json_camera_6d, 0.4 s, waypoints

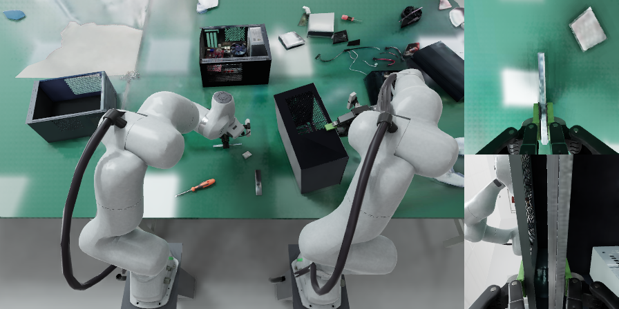R 357 -90 1061, -96 26 8, 19 45 87, 44. L -31 -48 1331, 1 47 88, 8 88 -47, 10. Camera 1169, -1 -48 -88
{"right": {"position": [0.357, -0.090, 1.061], "rotation": [-0.190, -0.856, 0.481, 0.191, 0.449, 0.873], "gripper": 0.044}, "left": {"position": [-0.031, -0.048, 1.331], "rotation": [0.996, -0.081, 0.027, 0.085, 0.879, -0.469], "gripper": 0.010}}

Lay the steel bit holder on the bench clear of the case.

{"right": {"position": [0.358, -0.085, 1.064], "rotation": [-0.206, -0.853, 0.479, 0.217, 0.437, 0.873], "gripper": 0.004}, "left": {"position": [-0.143, -0.038, 1.296], "rotation": [0.997, -0.072, 0.027, 0.075, 0.871, -0.485], "gripper": 0.000}}
